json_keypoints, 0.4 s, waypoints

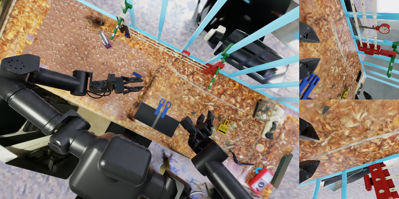R 376 -300 167, 67 -12 -73, 68 -27 68, 41. L 336 110 131, 56 -74 -36, -73 -65 20, 32. Camera 295 32 996, -1 -1 -100, 52 -86 0
{"right": {"points": [295.5, -286.2, 254.2, 355.6, -291.7, 146.0, 397.4, -308.4, 187.3]}, "left": {"points": [268.2, 199.3, 174.7, 316.5, 93.1, 136.5, 354.7, 127.0, 125.9]}}

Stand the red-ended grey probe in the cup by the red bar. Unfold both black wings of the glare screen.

{"right": {"points": [256.8, -378.0, 229.2, 300.0, -406.3, 116.7, 349.9, -397.7, 150.0]}, "left": {"points": [245.6, 99.6, 187.2, 289.2, 12.5, 112.3, 315.5, 55.1, 96.5]}}
